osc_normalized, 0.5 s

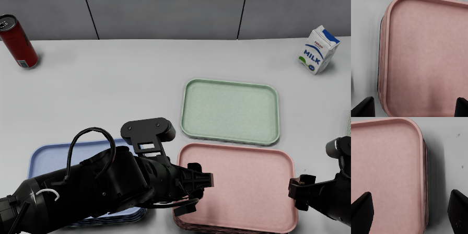R 198 -239 156, 50 15 -85, -10 -97 -23, 59. L 205 -12 167, 28 -30 -91, -5 -95 30, 59. Camera 16 -11 724, 50 1 -87, -1 -100 -1

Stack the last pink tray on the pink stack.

[0.000, 0.000, 0.000, 0.000, 0.000, 0.000, -0.20, -0.001, 0.000, 0.001, 0.009, 0.001, -0.009, -0.20]
